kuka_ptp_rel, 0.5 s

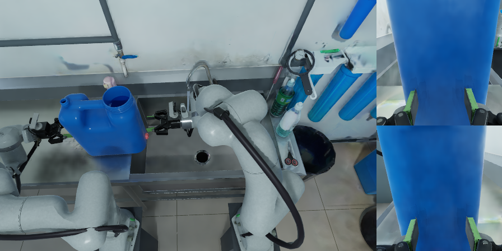R joints 39 35 -14 -122 116 95 -153, 450 173 161, -5 100 -1, 100 5 -2, 65. L joints 95 81 -61 -81 -7 74 119, 435 559 159, 4 -100 1, -100 -4 0, 66. Camera -184 -32 1149, 53 0 -85, -3 -100 -2

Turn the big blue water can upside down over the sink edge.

R: PTP_REL {A1 1.41, A2 0.06, A3 -1.44, A4 -0.12, A5 0.52, A6 -0.60, A7 0.27}
R: GRIP(65.6)
L: PTP_REL {A1 -0.10, A2 -0.20, A3 0.19, A4 0.05, A5 -0.19, A6 -0.06, A7 0.14}
L: GRIP(65.9)
